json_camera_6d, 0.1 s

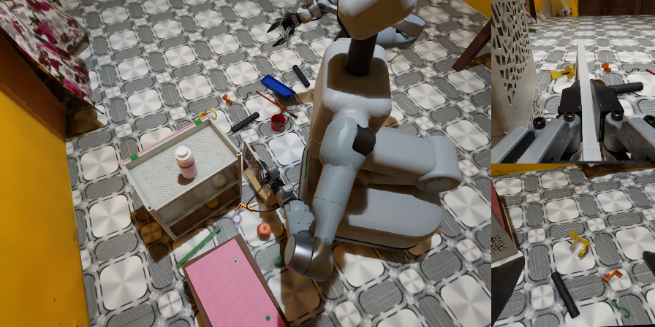R 113 -583 1297, -81 43 41, -22 -86 47, 101. L 58 -11 1246, -49 -69 53, 87 -42 25, 9. Camera 1366, 0 -50 -87
{"right": {"position": [0.113, -0.583, 1.297], "rotation": [-0.549, -0.290, -0.784, -0.216, -0.857, 0.468], "gripper": 0.101}, "left": {"position": [0.058, -0.011, 1.246], "rotation": [-0.052, -0.586, -0.809, 0.871, -0.422, 0.250], "gripper": 0.009}}

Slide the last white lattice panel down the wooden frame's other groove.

{"right": {"position": [0.113, -0.583, 1.297], "rotation": [-0.549, -0.290, -0.784, -0.216, -0.857, 0.468], "gripper": 0.101}, "left": {"position": [0.057, -0.008, 1.249], "rotation": [-0.051, -0.589, -0.806, 0.872, -0.420, 0.251], "gripper": 0.000}}
